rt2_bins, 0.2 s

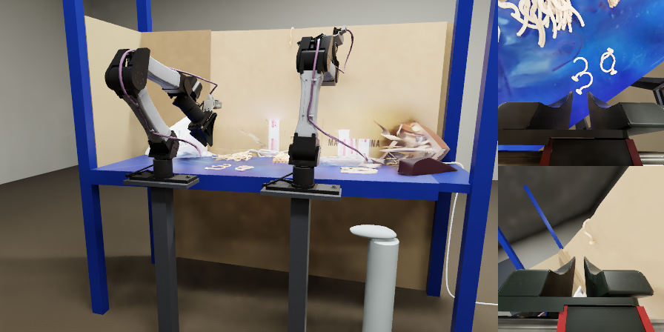R 478 -146 473, 58 53 62, 81 -30 -50, 18. L 212 158 99, 53 -41 -75, -47 -87 14, 30. Camera -1009 -361 268, 94 28 -19, 28 -96 0

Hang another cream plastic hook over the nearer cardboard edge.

0 128 128 128 128 128 128 202 126 130 128 126 120 100 166
